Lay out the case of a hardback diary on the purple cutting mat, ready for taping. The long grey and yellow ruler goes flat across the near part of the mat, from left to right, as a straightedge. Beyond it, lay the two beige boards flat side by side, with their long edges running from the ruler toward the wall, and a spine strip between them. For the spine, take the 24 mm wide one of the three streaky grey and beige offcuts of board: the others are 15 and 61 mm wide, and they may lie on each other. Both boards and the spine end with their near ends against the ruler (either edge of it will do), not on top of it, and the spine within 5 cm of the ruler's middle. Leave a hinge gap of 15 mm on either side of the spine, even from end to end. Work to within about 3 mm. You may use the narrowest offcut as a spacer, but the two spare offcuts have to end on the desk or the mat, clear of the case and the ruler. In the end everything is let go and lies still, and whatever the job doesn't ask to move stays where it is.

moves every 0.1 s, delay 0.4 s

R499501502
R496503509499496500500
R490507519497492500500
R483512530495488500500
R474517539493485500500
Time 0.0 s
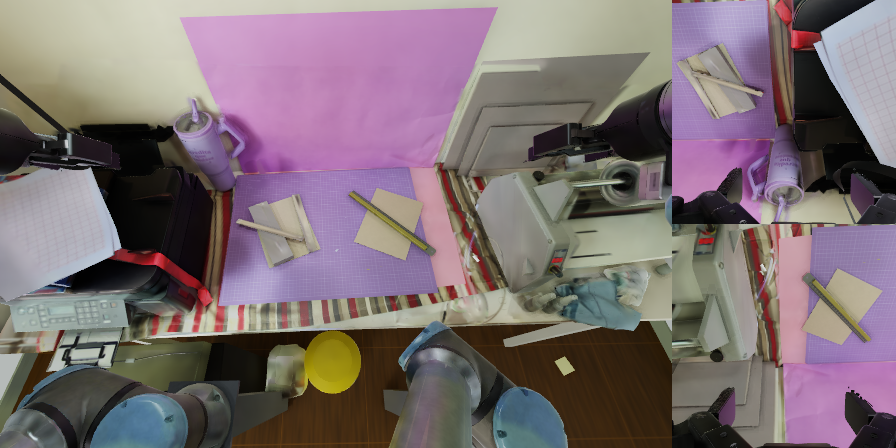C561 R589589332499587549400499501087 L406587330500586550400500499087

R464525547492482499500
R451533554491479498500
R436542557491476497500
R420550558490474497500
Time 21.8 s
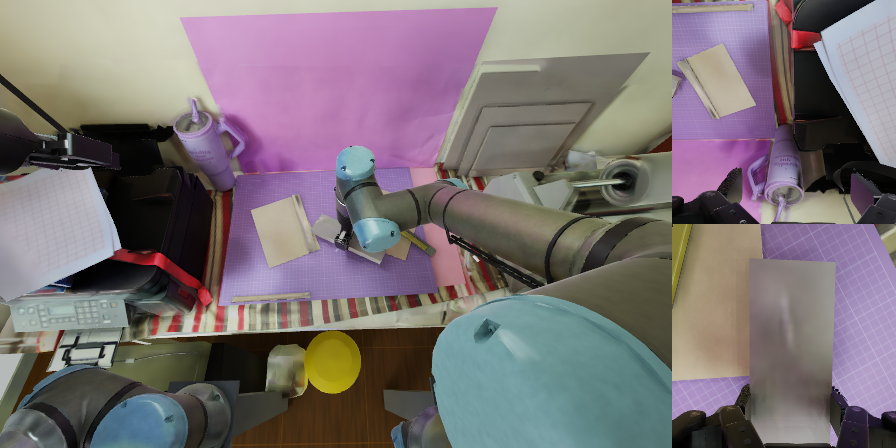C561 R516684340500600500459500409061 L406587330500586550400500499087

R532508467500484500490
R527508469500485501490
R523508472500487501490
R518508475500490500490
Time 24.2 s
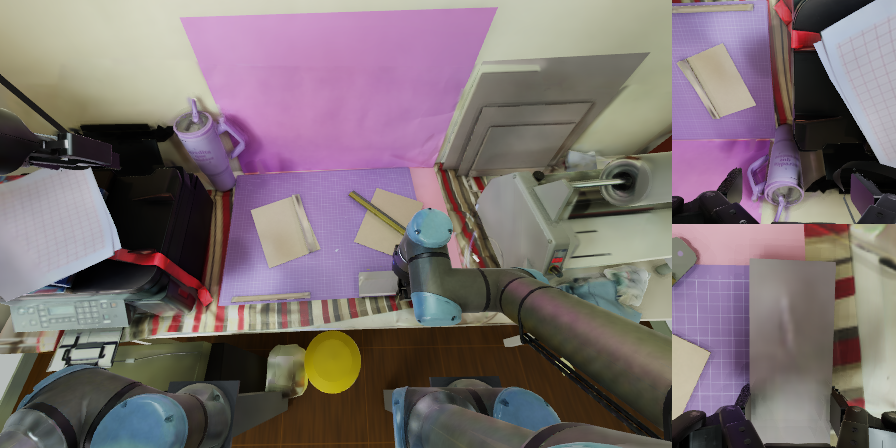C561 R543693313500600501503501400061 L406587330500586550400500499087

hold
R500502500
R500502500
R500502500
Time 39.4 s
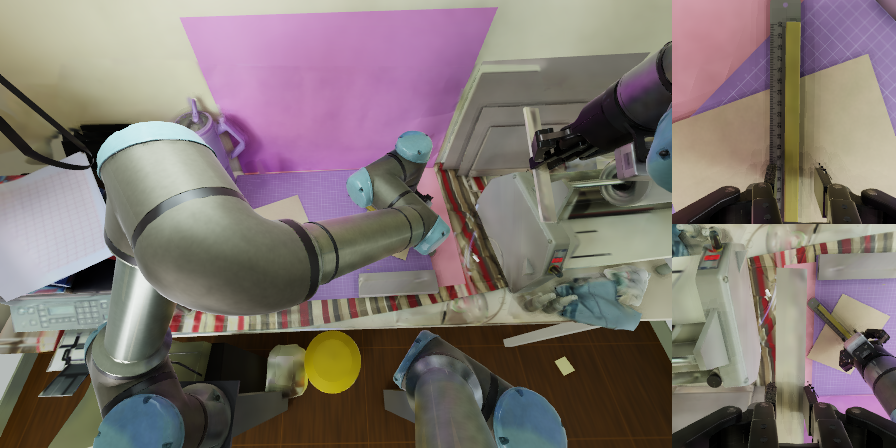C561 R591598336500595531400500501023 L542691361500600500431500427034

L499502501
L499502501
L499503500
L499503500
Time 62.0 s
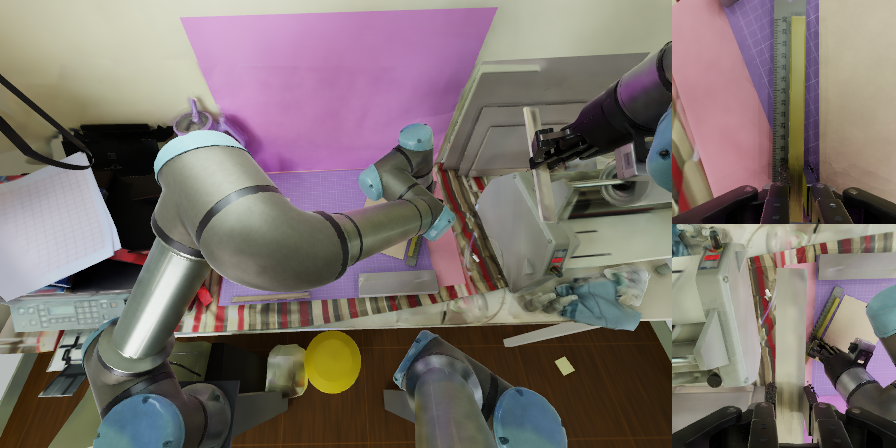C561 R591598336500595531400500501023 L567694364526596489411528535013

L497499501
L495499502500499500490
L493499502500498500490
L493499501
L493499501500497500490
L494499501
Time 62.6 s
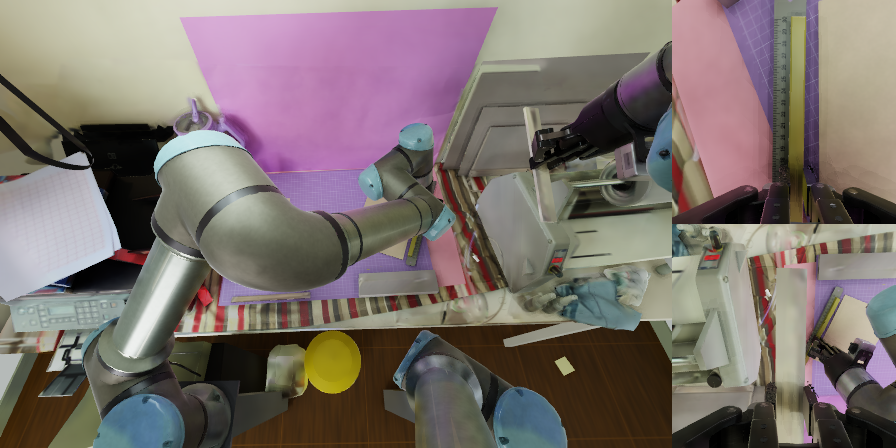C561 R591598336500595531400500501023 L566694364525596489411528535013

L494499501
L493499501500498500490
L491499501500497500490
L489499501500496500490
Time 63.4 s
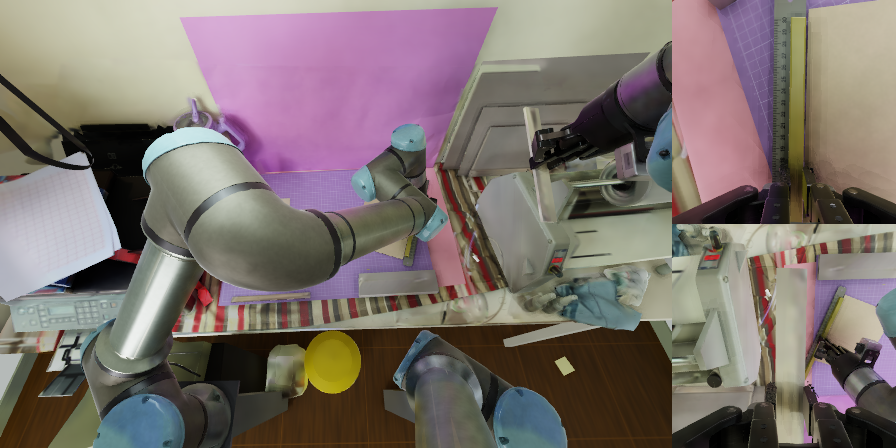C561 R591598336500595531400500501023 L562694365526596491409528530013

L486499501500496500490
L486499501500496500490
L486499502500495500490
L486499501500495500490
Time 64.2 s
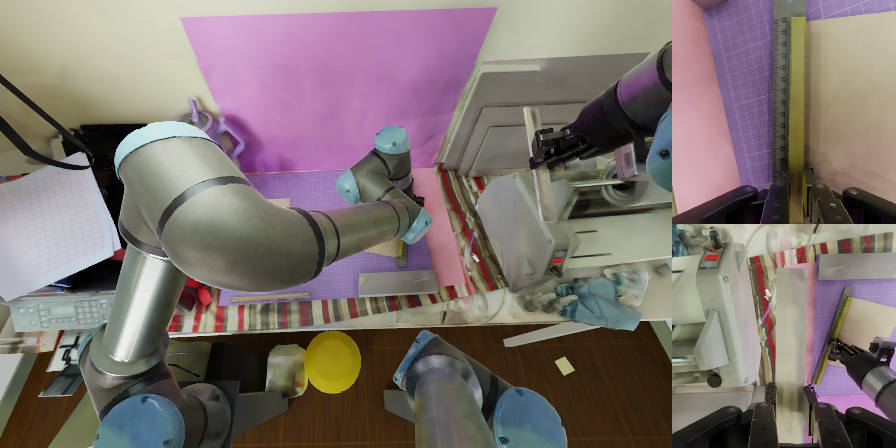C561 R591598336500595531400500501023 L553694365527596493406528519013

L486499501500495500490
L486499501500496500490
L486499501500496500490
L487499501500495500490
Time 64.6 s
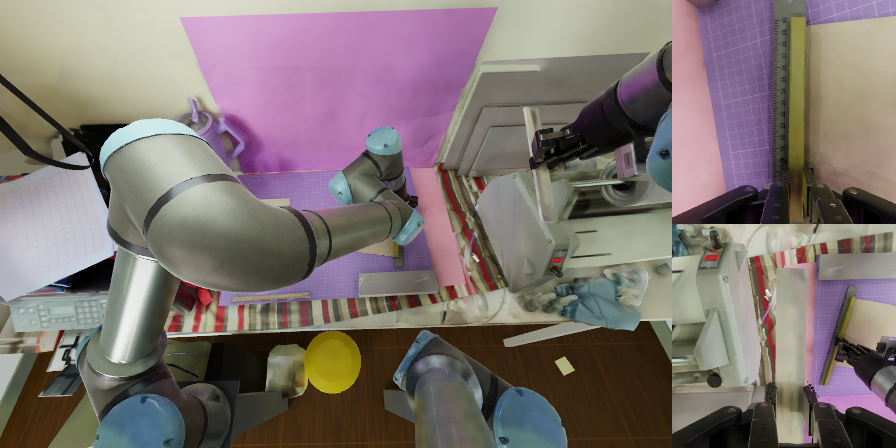C561 R591598336500595531400500501023 L548694366527596495405528514013

L486499500500495500490
L486499500500495500490
L486499500500495500490
L487499500501495500490
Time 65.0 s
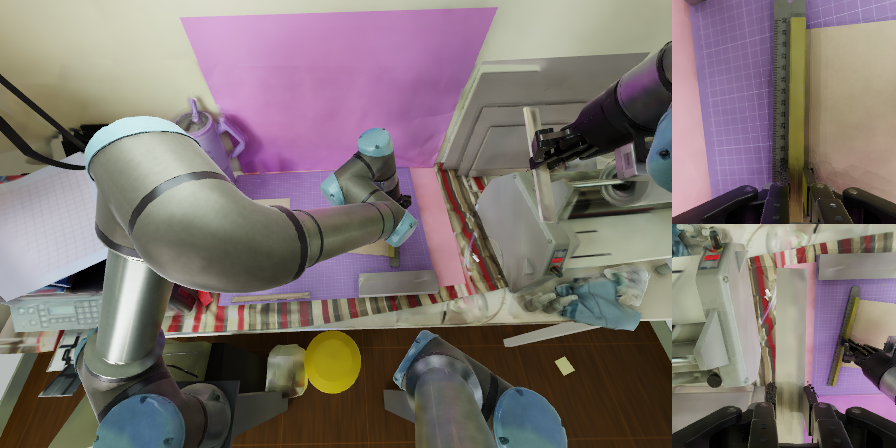C561 R591598336500595531400500501023 L544694366528596496404528509013

L486499500501495500490
L486499500501496500490
L486499501500495500490
L487499500500496500490
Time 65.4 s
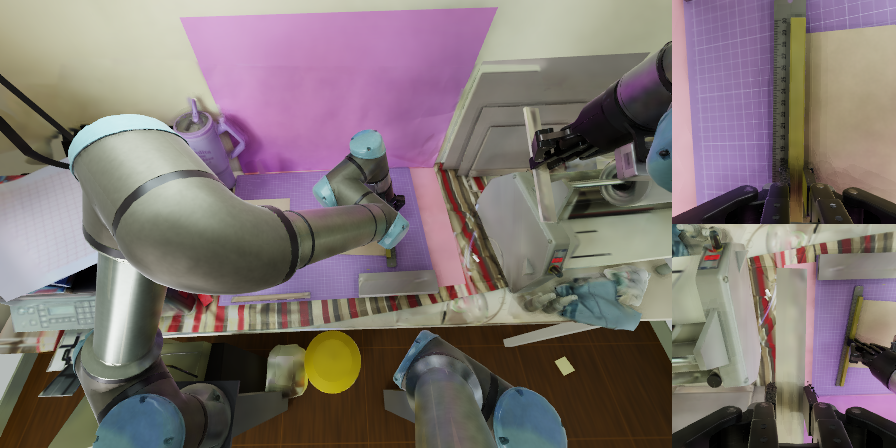C561 R591598336500595531400500501023 L539694365528596498404528503013

L487499500500496500490
L486499500
L486499501
L491499501
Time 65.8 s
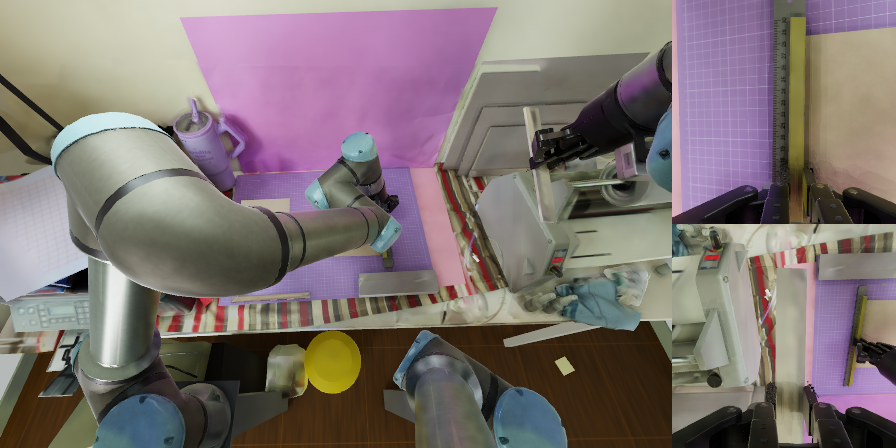C561 R591598336500595531400500501023 L535694365528596500404528497013

L492499500
L491499499
L490499499
L492499500
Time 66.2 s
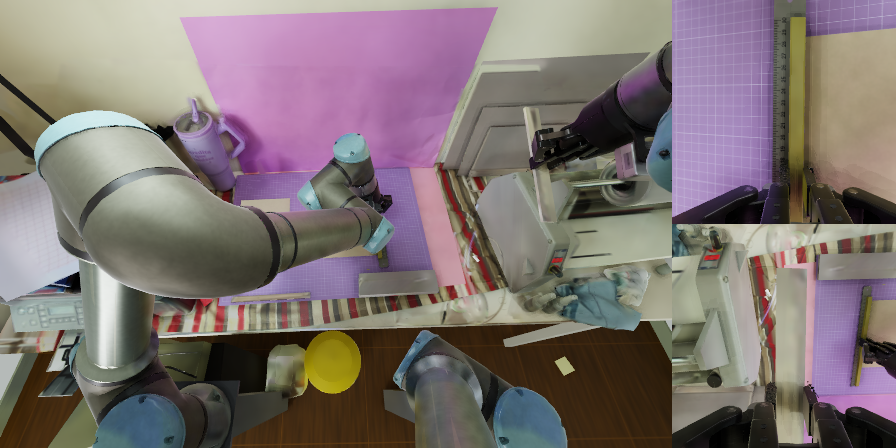C561 R591598336500595531400500501023 L531694365528596500404528496013

L492499500
L491499500
L493499500
L495499500
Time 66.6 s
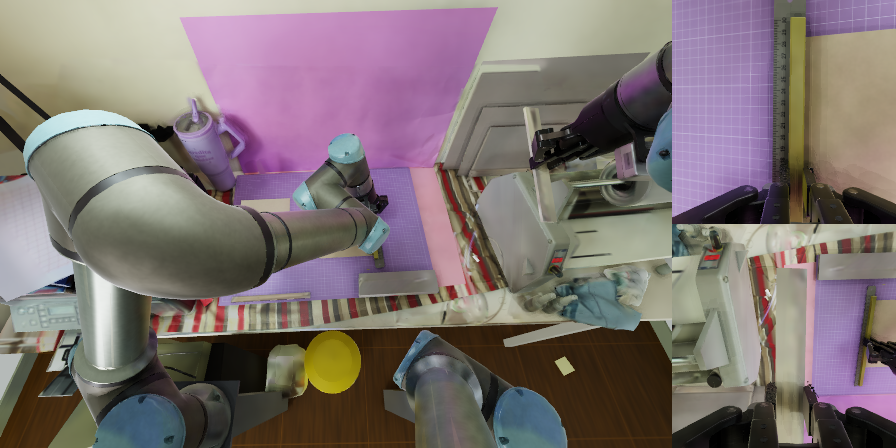C561 R591598336500595531400500501023 L528694365528596500404528496013

L495499500
L494499500
L494499500
L494499500
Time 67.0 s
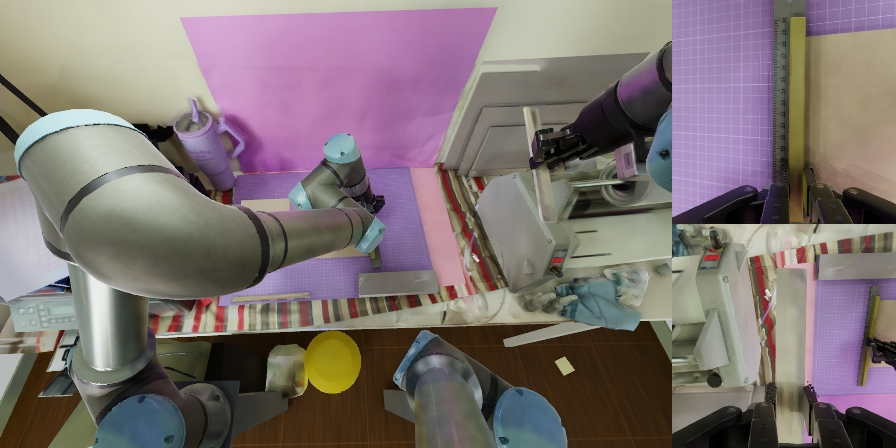C561 R591598336500595531400500501023 L526694365528596500404528496013

L496499500
L496499500
L497499500
L496499500
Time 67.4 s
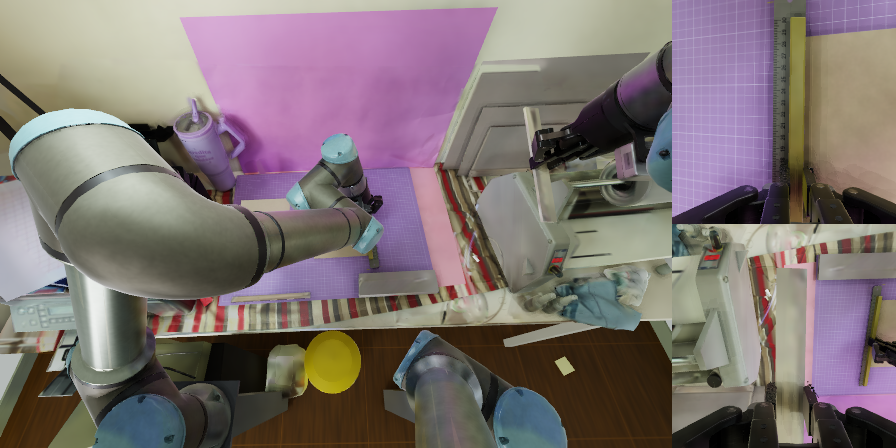C561 R591598336500595531400500501023 L524694365528596500404528496013

L496499500
L496499500
L496499500
L496499501
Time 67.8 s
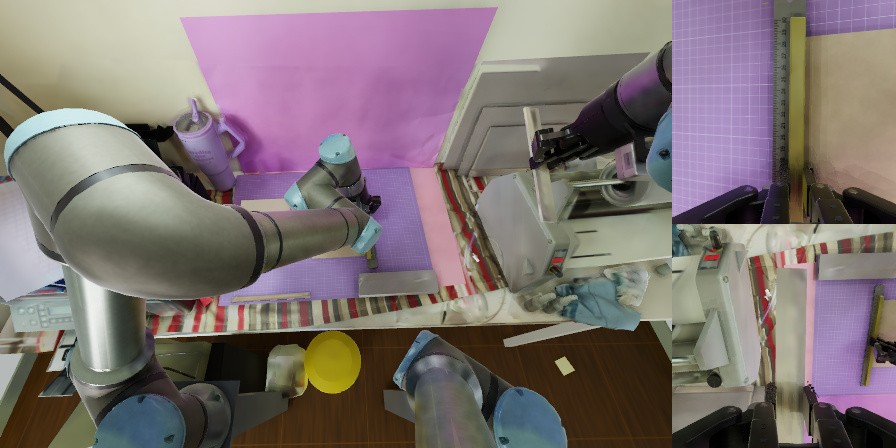C561 R591598336500595531400500501023 L523694365528596500404528496013

L496499500
L497499500
L497499500
L496499500
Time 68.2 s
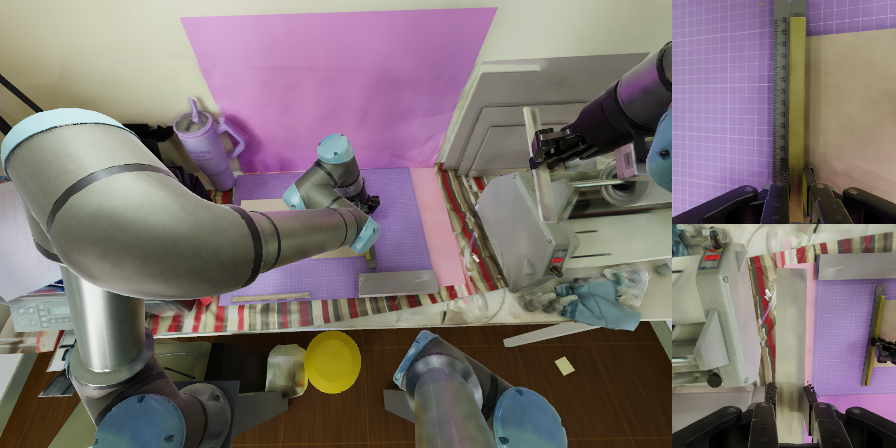C561 R591598336500595531400500501023 L522694365528596500404528496013

L496499500
L496499500
L497499500
L498499500
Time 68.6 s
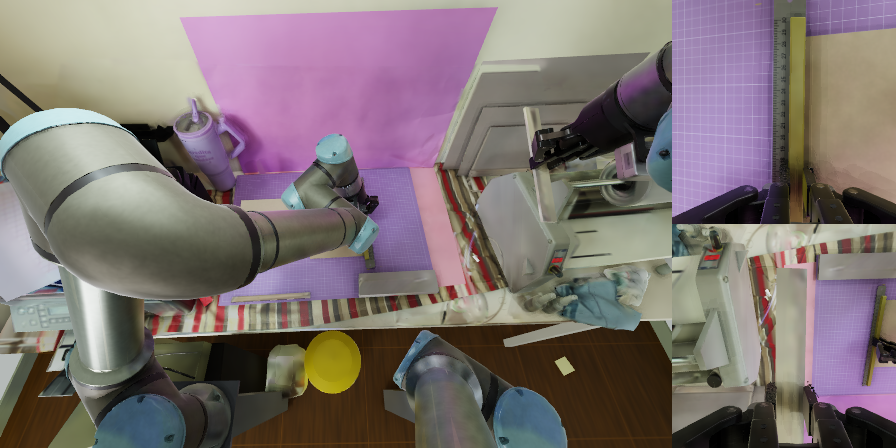C561 R591598336500595531400500501023 L522694365528596500404528496013

hold
hold
hold
hold
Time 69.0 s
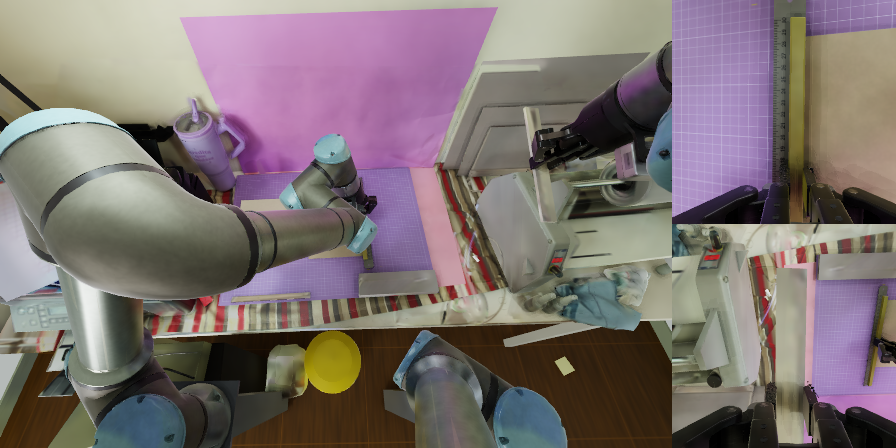C561 R591598336500595531400500501023 L521694365528596500404528496013

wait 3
L499500500
L498500500
L497500500
L497499500
L498499500
hold
L502500500
L503500500
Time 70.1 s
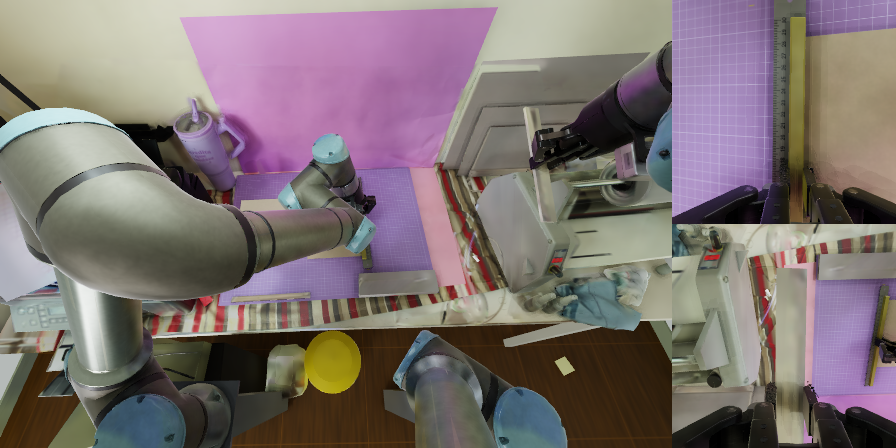C561 R591598336500595531400500501023 L520693365528596500404528496013

L506495500
L507491500
L506473500
L504457501
L503465501
L502485501
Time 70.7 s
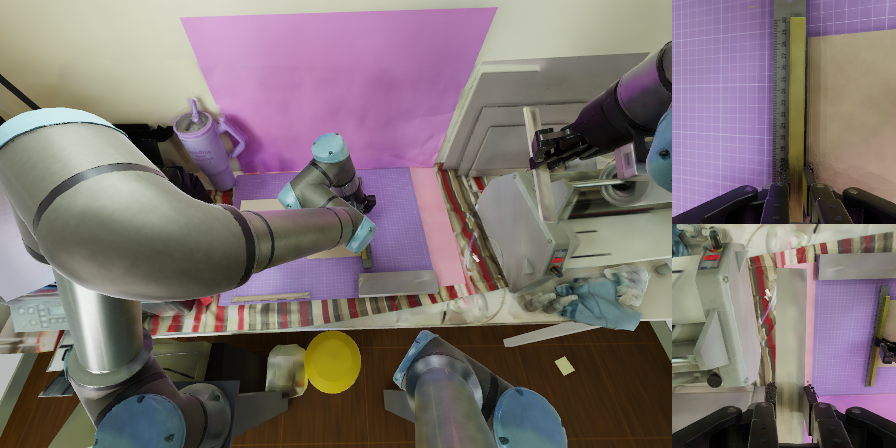C561 R591598336500595531400500501023 L521692365528596500404528496013

hold
hold
L500501499500501500490
L497501497501504501490
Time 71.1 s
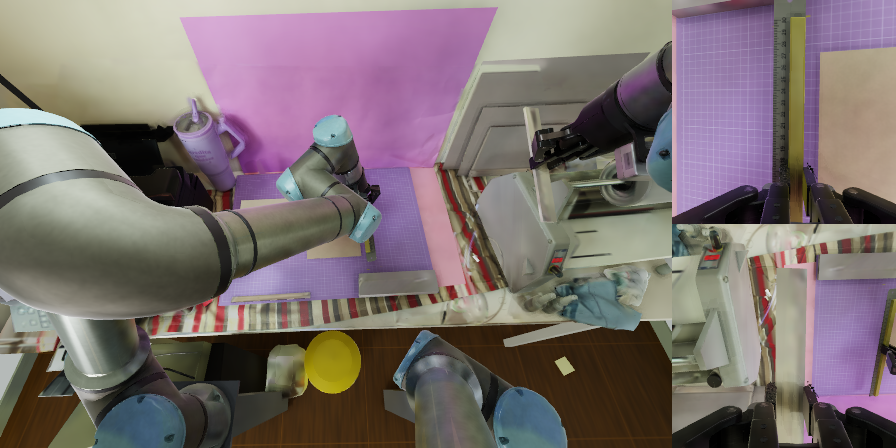C561 R591598336500595531400500501023 L522681365528596500404528496013

L493501494502508502490
L487502490503512502490
L483501488504515503490
L479502485505518503490
L476502483505521504490
L473504480505524504490
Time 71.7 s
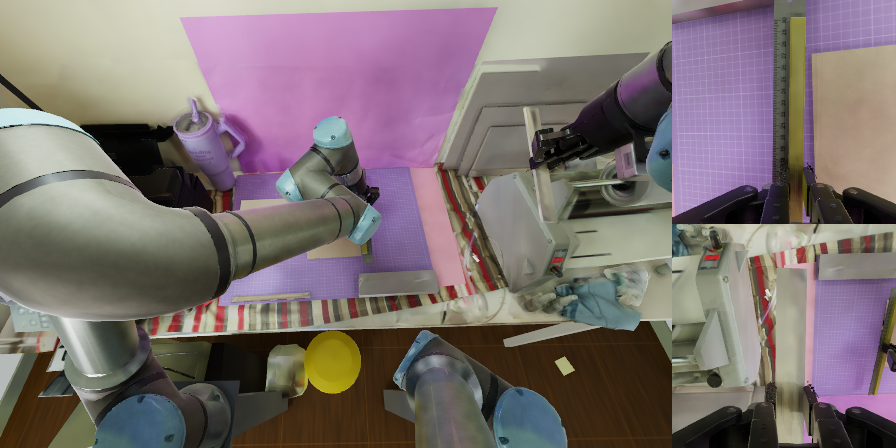C561 R591598336500595531400500501023 L520682363526597500404526504013

L471504479505526505490
L468505477506527506490
L467505476506528506490
L466505475505530506490
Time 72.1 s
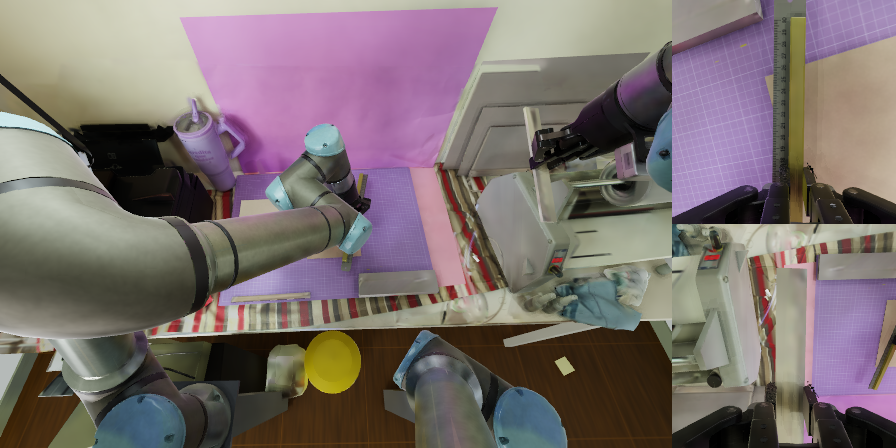C561 R591598336500595531400500501023 L511683358522598500407521530013

L465505475504531505490
L465505474503531505490
L465506475503530505490
L466506476503529505490
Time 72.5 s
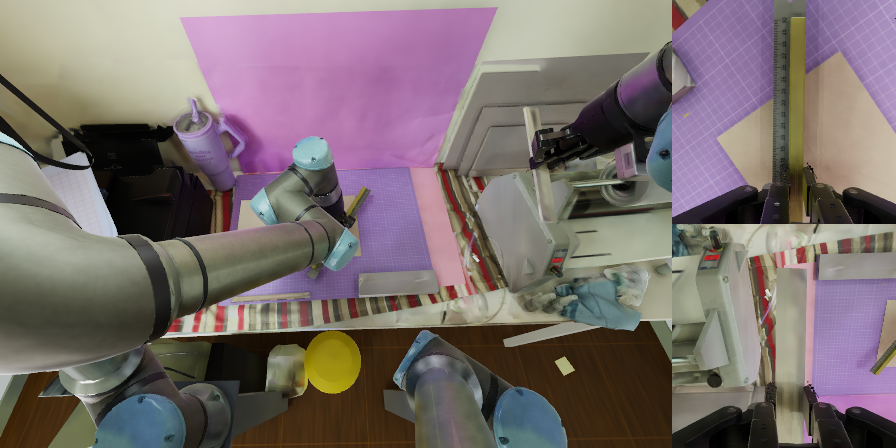C561 R591598336500595531400500501023 L499685349515599500422511562013

L466506476502528505490
L468505477502526505490
L471505480501524505490
L474505482501521504490
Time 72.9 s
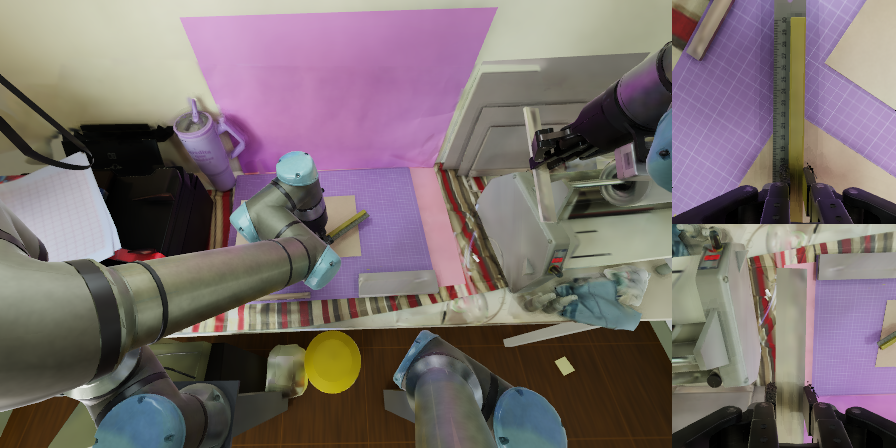C561 R591598336500595531400500501023 L487687340508600500451504587013

L478505484500519503490
L481503487500515503490
L487502491500511502490
L491501494500507501490
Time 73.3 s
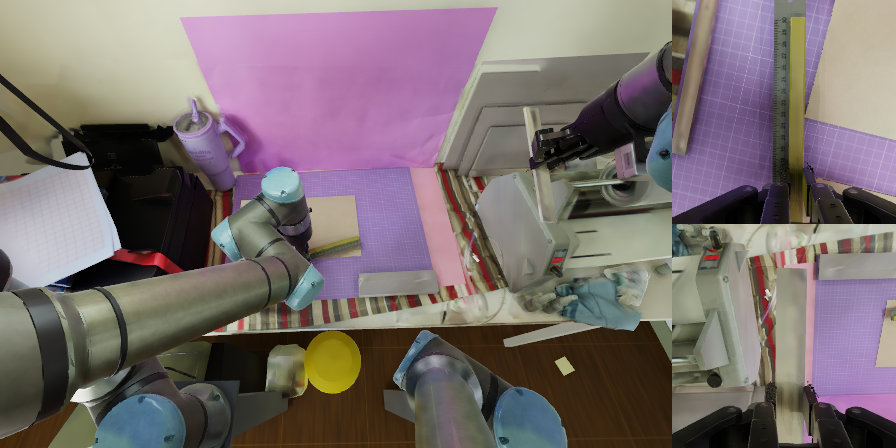C561 R591598336500595531400500501023 L476689333502600500480501598013

L496501497500503500490
hold
hold
hold
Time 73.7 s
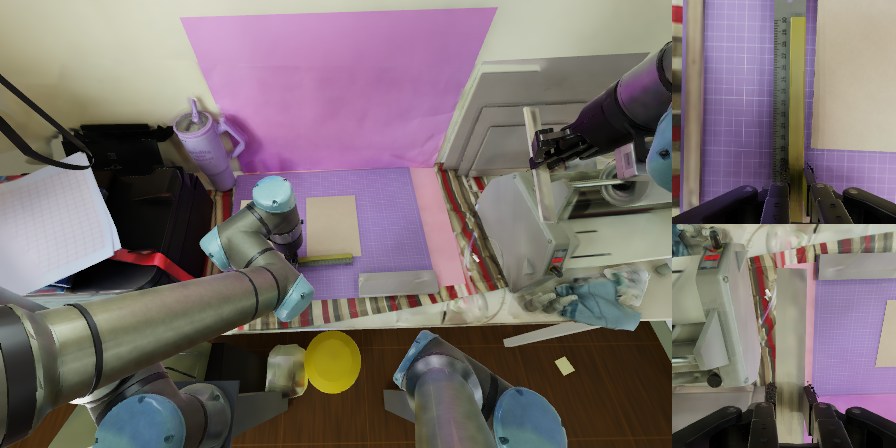C561 R591598336500595531400500501023 L470690329500600500495500600013

hold
L499504500
L500508500
L500509500
L500507500
L499505499
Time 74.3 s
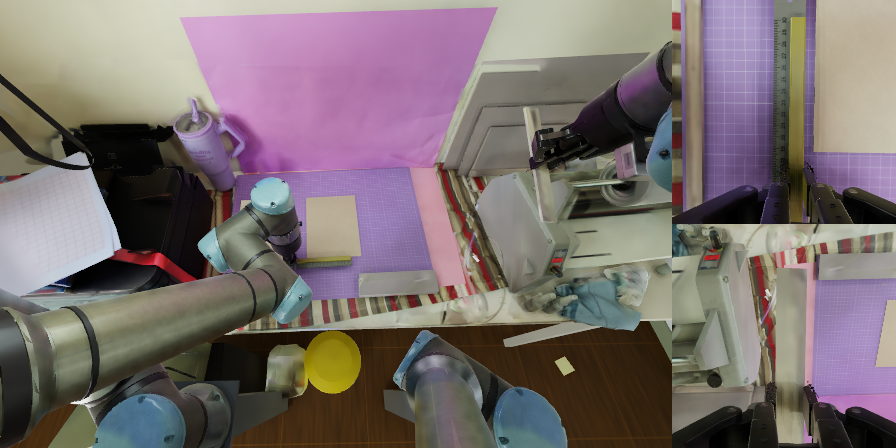C561 R591598336500595531400500501023 L470691329500600500496500600013

L499504499
L499503499
hold
L500501500500500501514
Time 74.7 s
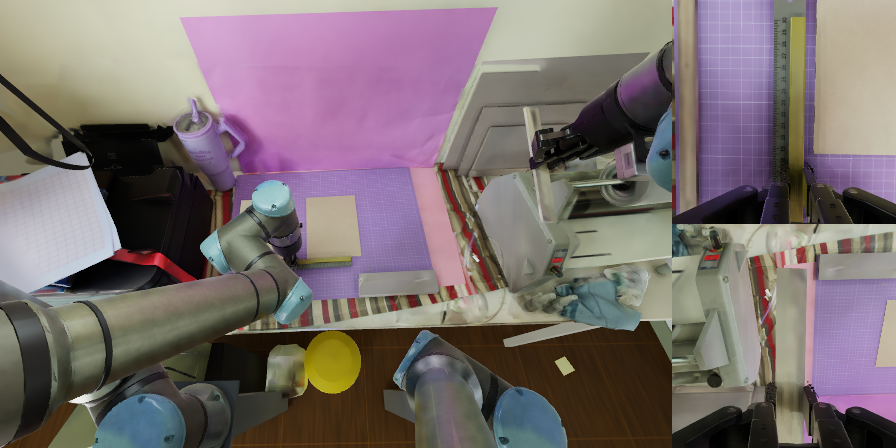C561 R591598336500595531400500501023 L470693329500600500496500600013

L500500500500500501509
L500500500500500500509
hold
hold
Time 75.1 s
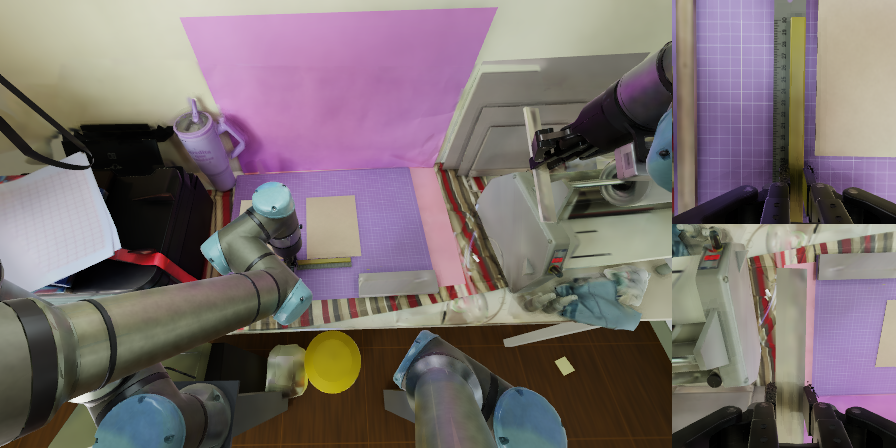C561 R591598336500595531400500501023 L470694329500600500496500600013

hold
hold
hold
hold
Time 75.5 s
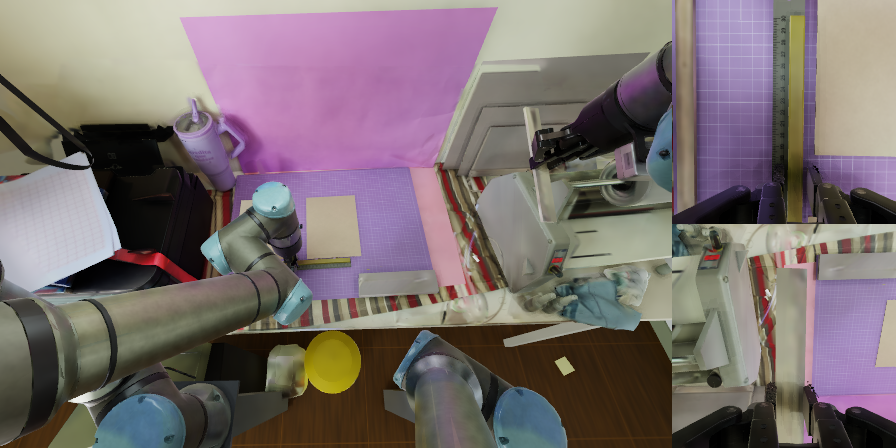C561 R591598336500595531400500501023 L470694329500600500496500600021

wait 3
L500500502
L500500505
L500500507
L500500508
L500500507
L500500508
L500500508
L499500508
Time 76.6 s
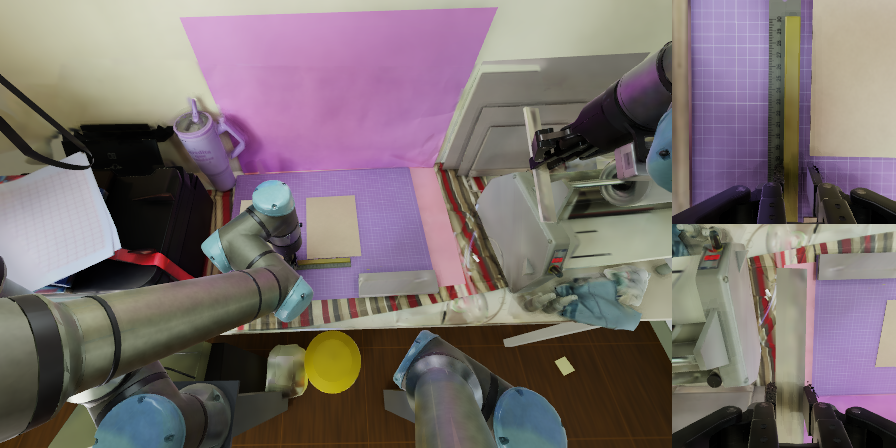C561 R591598336500595531400500501023 L470694331500600500496500600022

L500500506
L500500504
L500500502
hold
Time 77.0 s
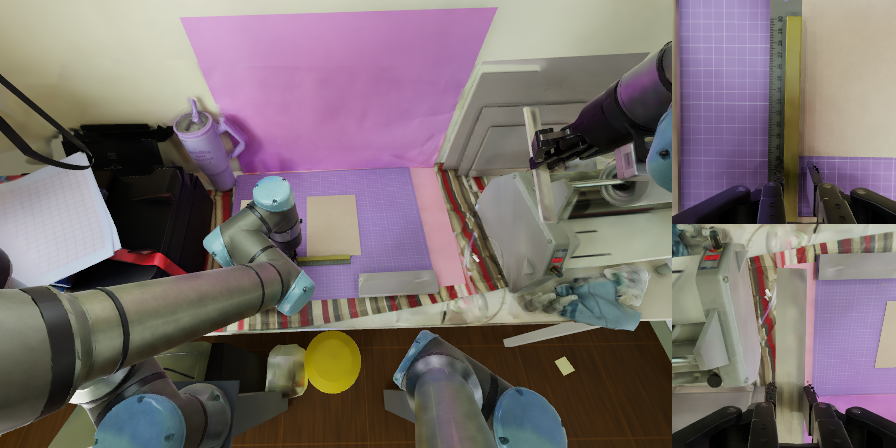C561 R591598336500595531400500501023 L470694334500600500496500600022

L500500499
L501499497
L501495497
L500491498
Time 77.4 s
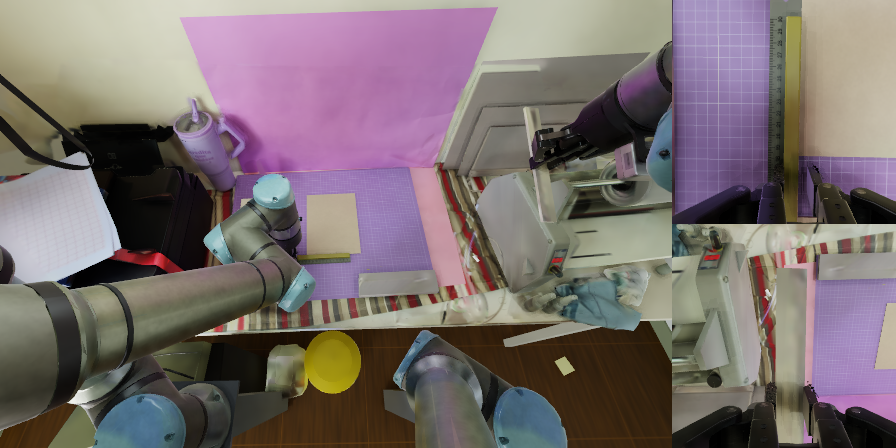C561 R591598336500595531400500501023 L470694334500600500496500600022

L500485499
L501481500
L501486501
L501494501
hold
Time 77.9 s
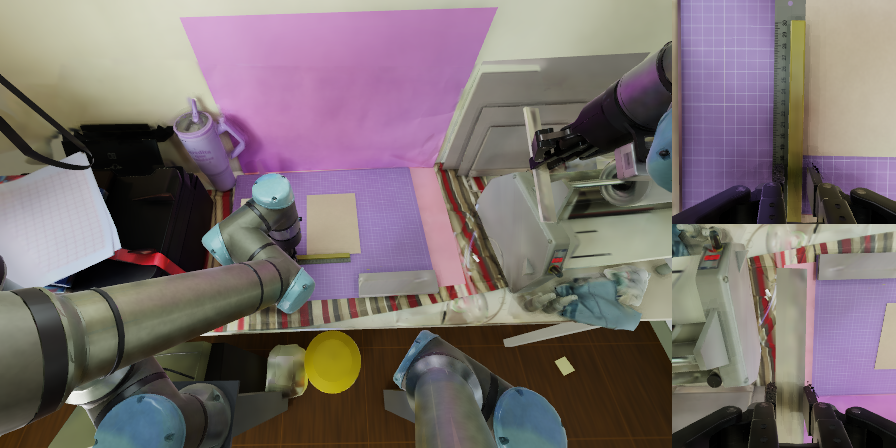C561 R591598336500595531400500501023 L470691333500600500496500600022

hold
L500497501500499500500
L498491504500495500500
L494482507501489500500
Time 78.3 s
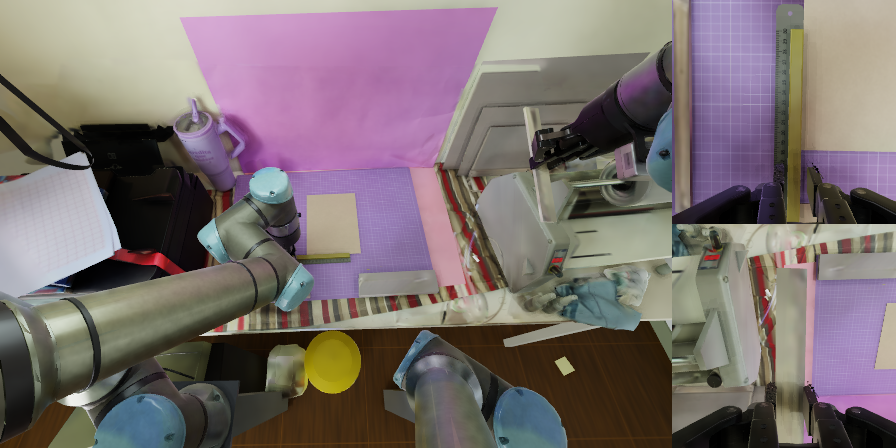C561 R591598336500595531400500501023 L470688334500600500496500600022

L489471510502482499500
L485462511503477499500
L481454512503472499500
L477449511504469498500
L472444509504466498500
L468440506504464497500
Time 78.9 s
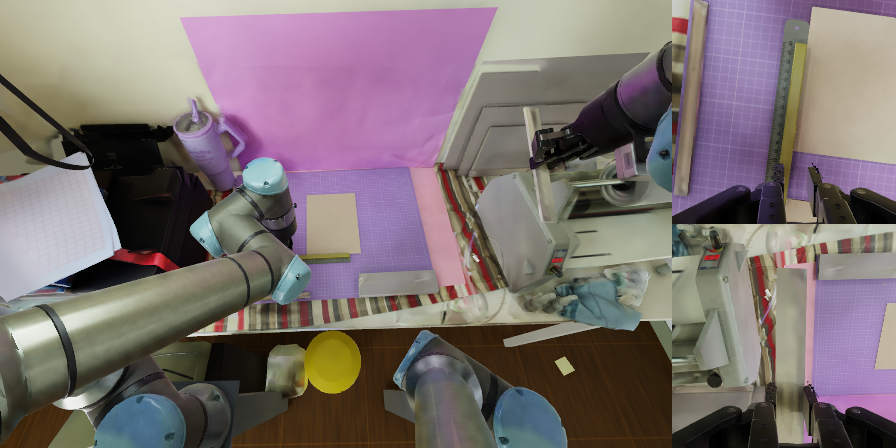C561 R591598336500595531400500501023 L467679336500600502477499597022

L465438503504462497500
L462438498505462496500
L461440494505463496500
L461442490504464496500
